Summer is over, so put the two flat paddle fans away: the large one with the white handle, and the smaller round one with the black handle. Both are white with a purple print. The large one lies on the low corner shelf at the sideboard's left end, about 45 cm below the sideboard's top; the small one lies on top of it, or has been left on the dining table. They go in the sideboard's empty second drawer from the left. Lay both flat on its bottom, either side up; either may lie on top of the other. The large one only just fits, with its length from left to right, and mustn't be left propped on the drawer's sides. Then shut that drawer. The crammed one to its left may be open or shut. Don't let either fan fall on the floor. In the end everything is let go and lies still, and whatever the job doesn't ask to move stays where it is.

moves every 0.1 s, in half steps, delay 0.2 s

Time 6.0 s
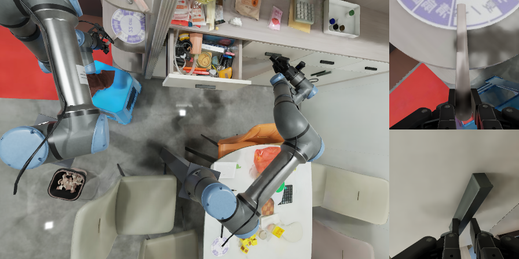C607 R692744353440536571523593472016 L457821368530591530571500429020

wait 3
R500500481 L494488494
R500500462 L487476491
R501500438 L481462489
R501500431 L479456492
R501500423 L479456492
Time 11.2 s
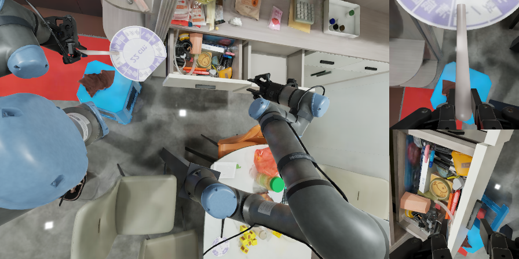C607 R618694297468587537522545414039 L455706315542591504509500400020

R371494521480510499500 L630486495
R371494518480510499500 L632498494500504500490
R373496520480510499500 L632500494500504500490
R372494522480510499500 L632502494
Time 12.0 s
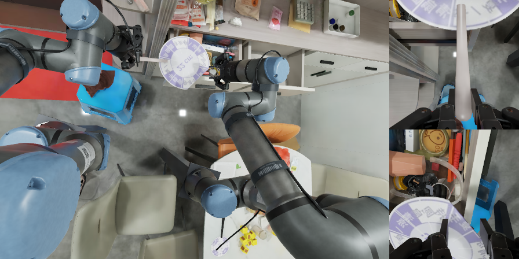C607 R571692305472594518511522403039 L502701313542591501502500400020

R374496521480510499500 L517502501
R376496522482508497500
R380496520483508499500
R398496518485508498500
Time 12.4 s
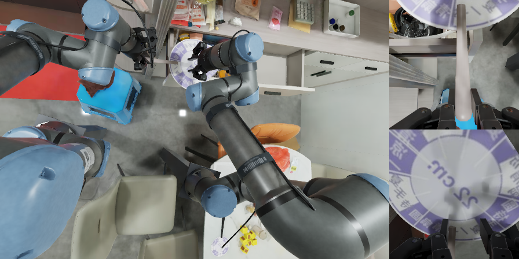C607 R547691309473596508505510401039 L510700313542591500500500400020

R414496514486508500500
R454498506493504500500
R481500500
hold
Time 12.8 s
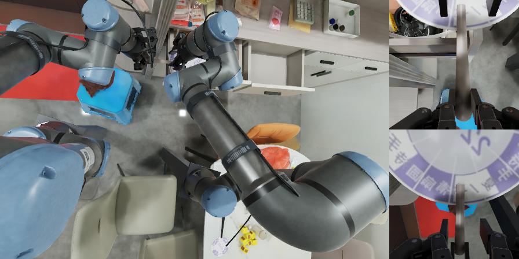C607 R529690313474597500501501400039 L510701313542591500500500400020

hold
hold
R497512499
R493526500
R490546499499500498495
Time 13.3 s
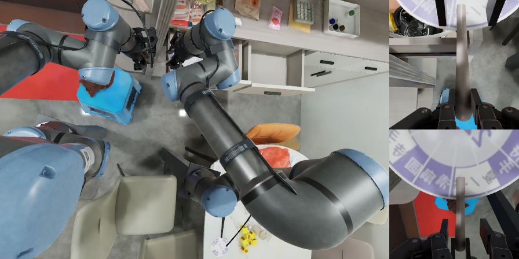C607 R528690313474596500500500400039 L510701313542591500500500400020

R492556498499500498495
R494552499499500498489
R499542498500502500493
R500524500500502500466
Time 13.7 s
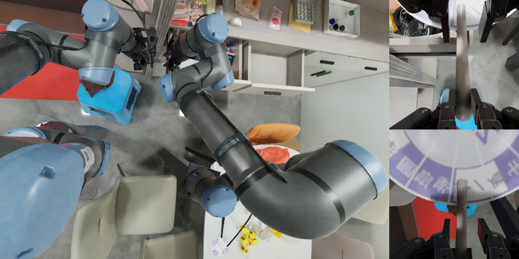C607 R526697313474597500500500400034 L510701313542591500500500400020

R502514499500500500471
R500504500500500500472
R501502497498500501484
R501502497497500499485
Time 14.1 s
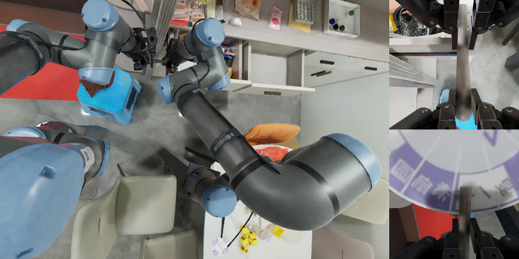C607 R526701313474597501500501400015 L510701313542591500500500400020

R501502497497500499485
hold
hold
hold
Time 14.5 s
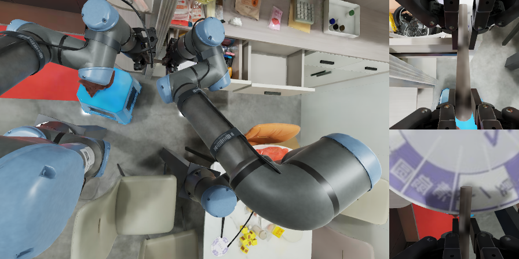C607 R526701313474597500500500400015 L510701313542591500500500400020

L500500500502500499526
L498500501502500499526
L500500500500500500526
L499500498499500498517
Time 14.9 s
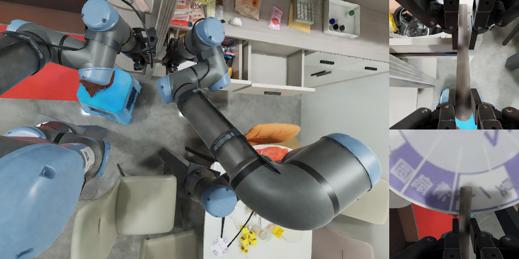C607 R526701313474597500500500400015 L510701313542591501500500400028

R523500499 L480486499500500500517
R548498500500498500490 L458474498500500500511
R589494502498496501490 L427452497500500500531
R610490501499494503490 L408442497500500500524
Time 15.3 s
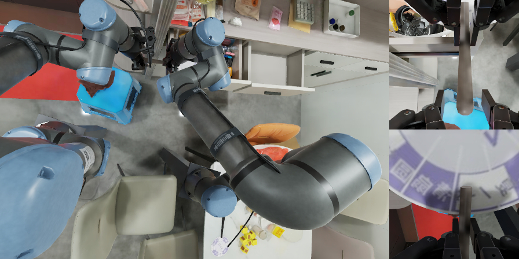C607 R530702313474597499500499400015 L507699313542591500500500400053

R627488502498494504490 L415444497500500500531
R626488500499494503490 L434458497500500500519
R627490502498494501490 L466478498500500500511
R627488502498494501490 L486490500
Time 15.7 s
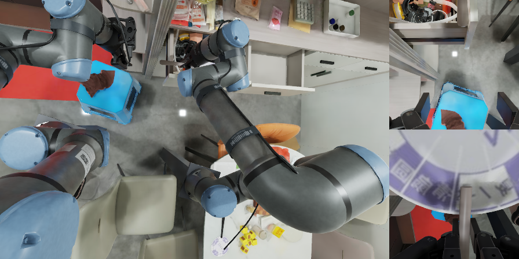C607 R551701312473596497504498400015 L492689313542591500500500400085

R626488505498494501490
R627490502497494502490
R627492502498494501490
R627490502497494502490
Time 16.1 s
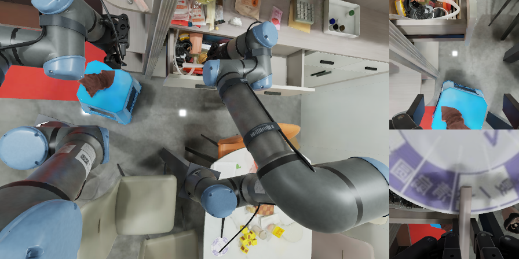C607 R571699313472596495508497400015 L490688313542591500501500400088

R629492501498494501490
R629492501497494502490
R629492501498494501490
R627492502497494502490
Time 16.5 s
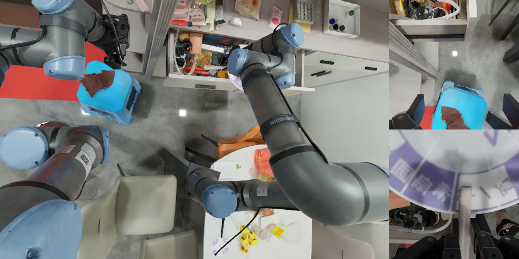C607 R597697313472595491512495401015 L490688313542591500501500400088

R629494501497492502490
R629496501494492502490
R629496501494494502490
R629498501491494501490
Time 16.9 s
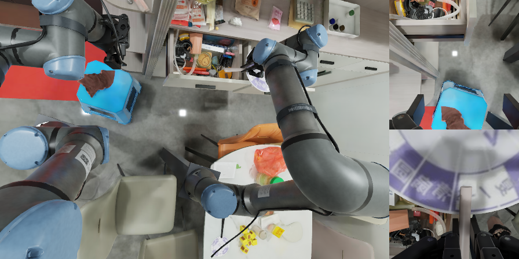C607 R618696313471595488516493402015 L490688313542591500501500400088

R629502501489494502490
R629504501488492500490
R629506501487492501490
R630508500484492501490
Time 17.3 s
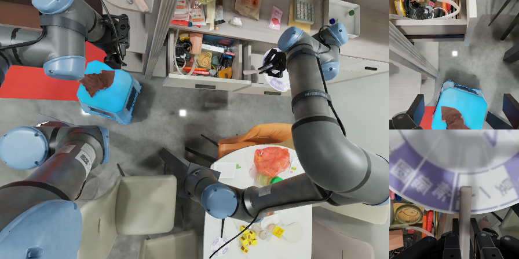C607 R641696313470594481520487403015 L490688313542591500501500400088

R628512499482492502490
R627512497482492502490
R604510500485492502490
R583510499488494500490
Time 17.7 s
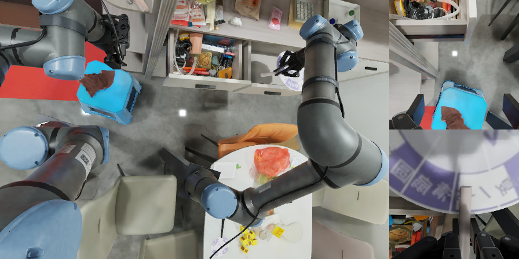C607 R667698313471590469526476407015 L490688313542591500501500400088

R542506499493496500490
R521502499
hold
hold
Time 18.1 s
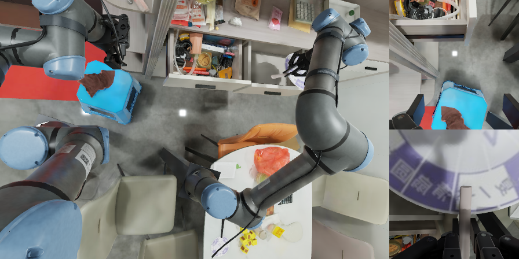C607 R677699313471588463529471409015 L490688313542591500501500400088

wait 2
R502524506503500498490
R503548512505498497490
R504574521504496495490
R504582528504494495490
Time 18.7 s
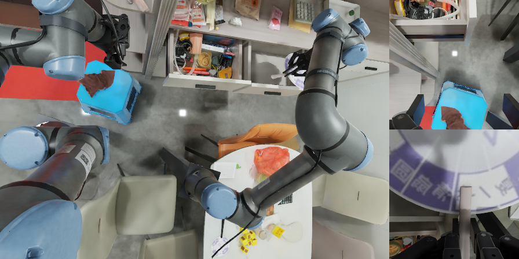C607 R678702314472589464529472408015 L490688313542591500501500400088

R503576541
R501562549
R499552555500498500490
R499550550
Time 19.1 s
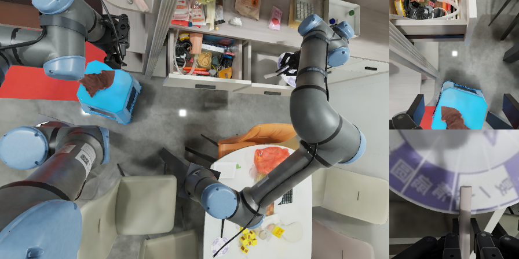C607 R678715319475590465531473409015 L490688313542591500501500400088

R498556534
R499564520501498502490
R497570507
R497572502
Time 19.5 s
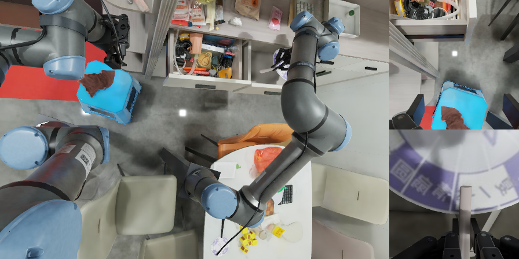C607 R678724327476590465532473409015 L490688313542591500501500400088

R498570501502500499490
R497572499
R497566499509500499490
R499564498514500500490
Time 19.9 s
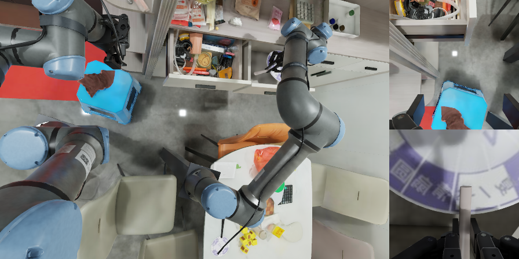C607 R678737328476591466532474409015 L490688313542591500501500400088

R499556498520500501490
R503546501520500501490
R500542500521500499490
R500542500521500499490
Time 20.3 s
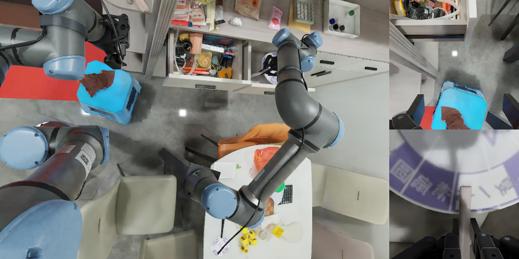C607 R678749328475593474532483407015 L490688313542591500501500400088

R499540498521500499490
R502540499519500500490
R502522499512500500490
R501506502
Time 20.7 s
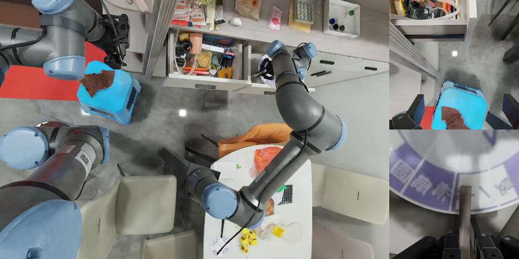C607 R678759327476596487532496406015 L490688313542591500501500400088

hold
hold
R500498500501500502520
R500498500500500500520
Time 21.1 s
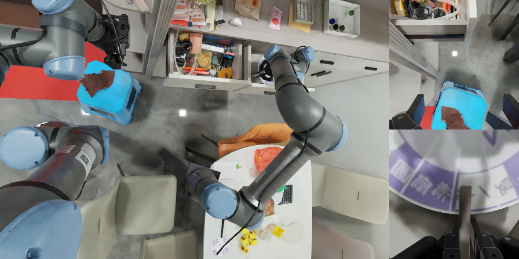C607 R678760327476596489532498405015 L490688313542591500501500400088

R500498500500500500520
R502498499500502500510
R499474498
R500450496
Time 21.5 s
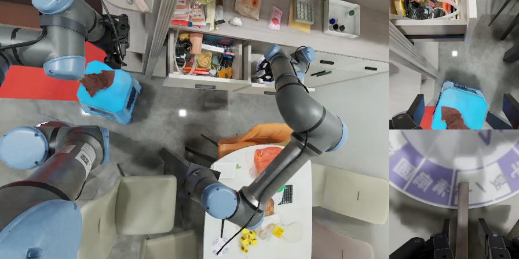C607 R678760327476596489532498405035 L490688313542591500501500400088

R502410492
R502388492
R504370488502500499500
R506370487503502498500
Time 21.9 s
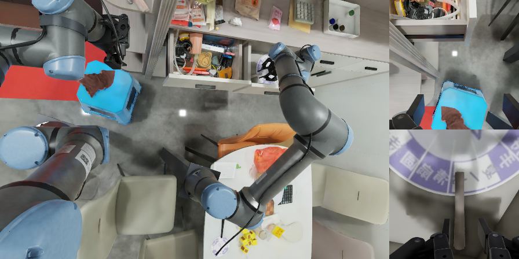C607 R678749326475596489532498405035 L490688313542591500501500400088

R516382480513512491500
R526394478522520486500
R533412477527528483500
R534422478527528483500
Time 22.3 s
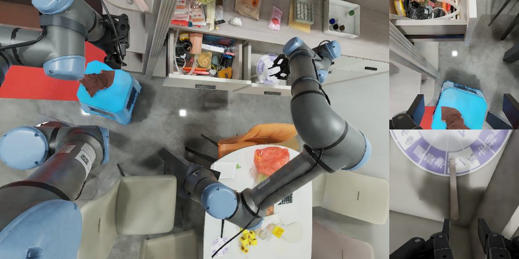C607 R680727324478597495528501404035 L490688313542591500501500400088

R534430478528528480500
R535430477528526480500
R530442481523522483500
R524454485519518488500
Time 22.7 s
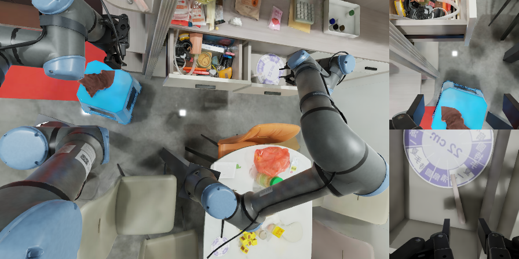C607 R686714320490598515512516402035 L490688313542591500501500400088

R512476492510510494500
R505488497505504497500
hold
hold
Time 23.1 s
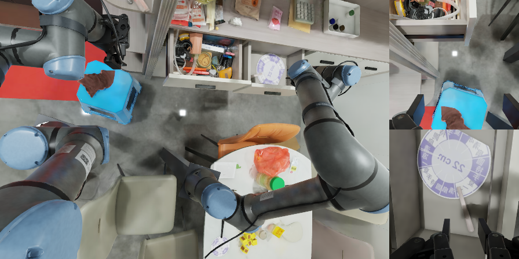C607 R689707317499597525504525403035 L490688313542591500501500400088

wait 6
R494498473498506501500
R487498446499512503500
R481498422498518504500
R480498420499518503500
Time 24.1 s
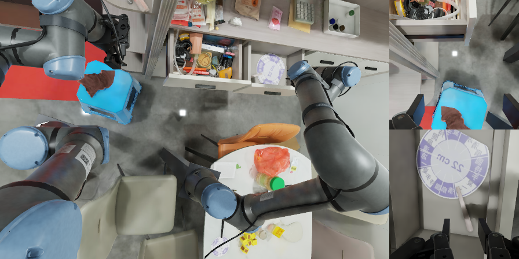C607 R688706315499597525502525403035 L490688313542591500501500400088

R475498402497522502500
R473498387497526502500
R470498375495528503500
R468498376498528504500
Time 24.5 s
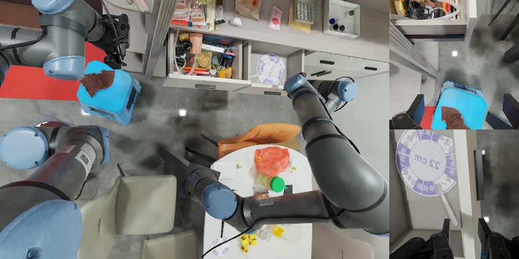C607 R684706298501597524489524403035 L490688313542591500501500400088

R468498376498528504500
R468498376498528504500
R470498375497528502500
R470498375497528502500
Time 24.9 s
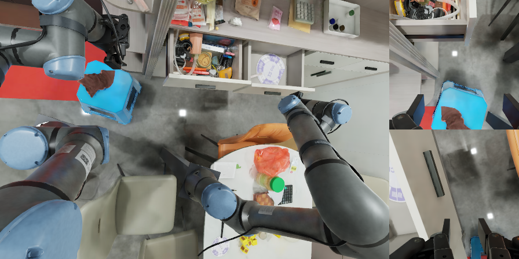C607 R678706275502598522472521406035 L490688313542591500501500400088

R469500377498528504500
R469500377496528505500
R468498376496528505500
R467498374495528503500
